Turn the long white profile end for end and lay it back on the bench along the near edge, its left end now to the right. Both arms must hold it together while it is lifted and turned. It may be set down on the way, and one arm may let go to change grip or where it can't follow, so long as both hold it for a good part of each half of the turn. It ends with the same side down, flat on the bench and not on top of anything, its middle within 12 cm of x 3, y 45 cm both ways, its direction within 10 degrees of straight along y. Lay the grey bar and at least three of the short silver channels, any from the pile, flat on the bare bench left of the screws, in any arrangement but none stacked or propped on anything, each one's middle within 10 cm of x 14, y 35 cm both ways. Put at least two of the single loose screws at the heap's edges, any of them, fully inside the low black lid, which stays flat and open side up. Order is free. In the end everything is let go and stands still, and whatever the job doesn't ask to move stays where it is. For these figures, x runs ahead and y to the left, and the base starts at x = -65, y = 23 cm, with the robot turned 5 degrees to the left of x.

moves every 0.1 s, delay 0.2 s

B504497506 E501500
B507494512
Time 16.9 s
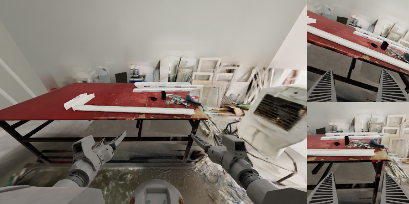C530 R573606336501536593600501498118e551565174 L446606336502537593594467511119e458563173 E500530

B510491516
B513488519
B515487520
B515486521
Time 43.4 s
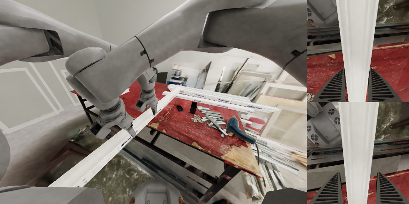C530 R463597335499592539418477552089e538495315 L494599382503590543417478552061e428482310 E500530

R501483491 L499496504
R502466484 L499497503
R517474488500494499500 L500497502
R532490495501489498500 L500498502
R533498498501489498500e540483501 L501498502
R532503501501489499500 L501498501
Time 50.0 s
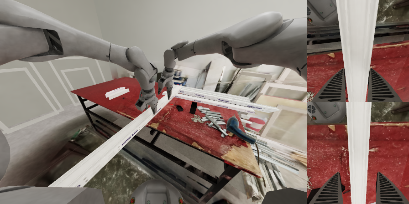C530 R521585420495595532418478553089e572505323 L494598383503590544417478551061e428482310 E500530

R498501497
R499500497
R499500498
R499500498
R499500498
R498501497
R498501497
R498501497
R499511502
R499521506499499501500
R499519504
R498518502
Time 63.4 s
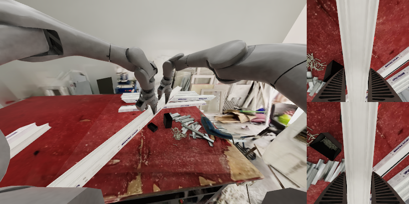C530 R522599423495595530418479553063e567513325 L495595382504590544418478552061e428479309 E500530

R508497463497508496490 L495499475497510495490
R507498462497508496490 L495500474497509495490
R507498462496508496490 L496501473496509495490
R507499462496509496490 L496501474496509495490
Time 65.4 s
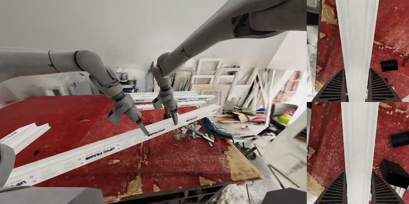C530 R533603361527596499456513589063e568483314 L488599340541591508455512589060e393495290 E500530

R503501461495508497490 L496503473494508498490e495500491
R502500473497505498490 L498502481496505498490e498496494
R502499475497505498490 L498500483497505498490
R503499469496507498490 L498499480496507498490
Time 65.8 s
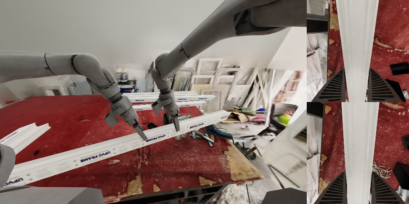C530 R534603348529595491464519591063e567481314 L487600332543590498464519591060e391496288 E500530

R504501461495508498490e496493495 L498501475495508498490
R503500474497505498490e496493495 L499501482496505498490
R503500475497505498490 L499502482496505498490
R502502468496506498490 L498504478495507499490
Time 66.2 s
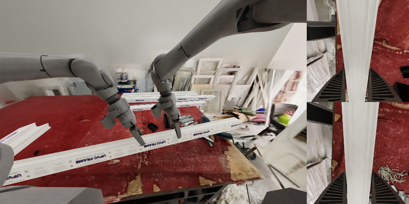C530 R534604337529594483473525593063e566480313 L486601325544589489473524593060e390496286 E500530

R502503461495508498490 L498505474494508499490
R502502474497505498490 L499503482496506499490
R502506475496505499490 L498508482496505499490
R501512469495506499490 L497513478495506499490
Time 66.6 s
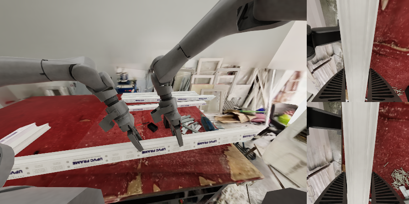C530 R534605325529592475482530594063e565480313 L485602318544587480482530594060e389498286 E500530

R501514462495507499490 L497515473494508499490e502502504
R502509475497505499490 L498510482496505499490e503498503
R502516483498503499490e502517509 L499515488497503499490
R501527484498503499490 L499525489498503500490
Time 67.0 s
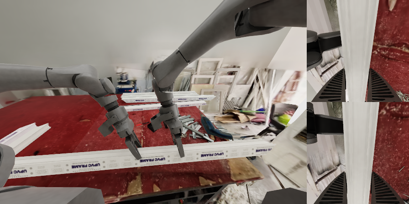C530 R533609313527591468490536593062e565483314 L484607311543585472490536593060e389500287 E500530

R502533477496504498490 L499532483496504499490
R503521484497503499490 L500520487496503499490
R503523492 L501522492
R503530498 L501529496
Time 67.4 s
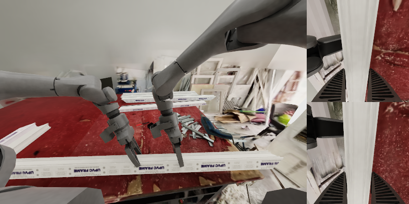C530 R533618308526590464495538592062e565490318 L483616307543585468495538592059e390502290 E500530

R502533497 L500533494
R502526497e499527508 L500526494
R502521497e501524507 L500521494
R502518498 L500518495
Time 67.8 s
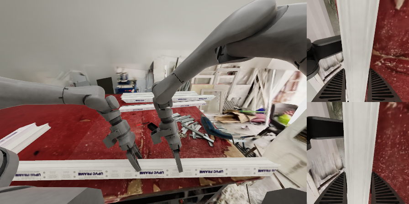C530 R533628307526589464495539592062e564498321 L483626307543584467495539592059e392507294 E500530

R502515498 L500515495
R503512499 L500512495
R503510500 L500510496
R502508500 L500509496
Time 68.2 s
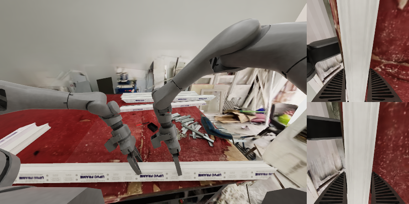C530 R533635306526589463496539592062e565504323 L483633307543584467496539592059e392510296 E500530

R502507500 L500508496
R502507500 L500507496
R502507500 L499506496
R502506500 L499506496
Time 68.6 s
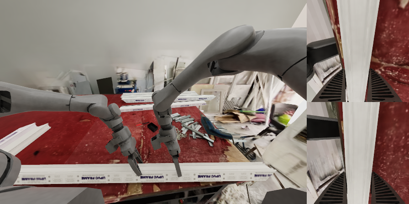C530 R533638306526589463496539592062e564507324 L483636307543584466496539592059e393511297 E500530

R502505500 L500505496
R502503500 L500503496e503497502
R502501500 L500502496e502497502
R502500501 L500499498
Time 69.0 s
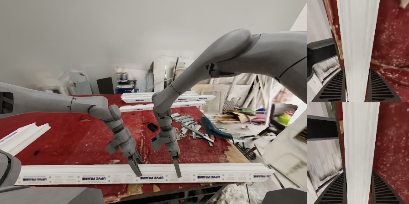C530 R533640306526589463496539592062e564508324 L483638306543584466496539592059e393512298 E500530

R502500501 L500499497
R502500501 L500499497
R502500500 L500499497
R502500500 L500499497
R502500500 L500499497
R502500500 L500499497
R502500500 L500499497
R502500500 L500499497
R502500500 L500499497
R502500501 L500500498
hold
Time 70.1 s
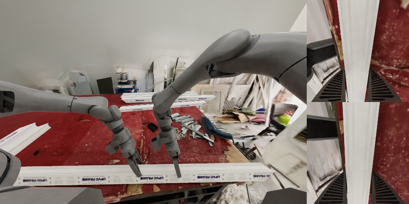C530 R533640306526589463496539592062e564508324 L483638306543584466495539592059e394511298 E500530

hold
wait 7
R501500501500500499530 L500500499500500500534
R501500501500500499530 L500500498500500500534
R500500501500500500521 L500500499500500500530
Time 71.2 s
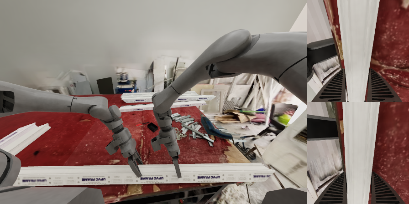C530 R533640306526589463495540592066e564508324 L483638306543584466495540592060e394511298 E500530

L499501500501500500506
hold
R498500499 L499502501
R498500499 L498502502
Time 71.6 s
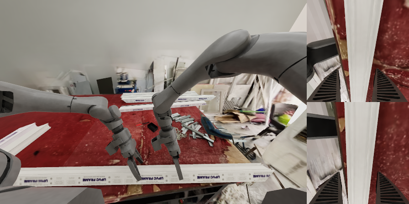C530 R534640307527589463496540592090e564508324 L483637305543583466495540592091e394511298 E500530

R493484506 L491488507
R488468512 L484474513
R488457527503502501500 L476465522502500503500
R493455535505504500500 L472463526503499504500
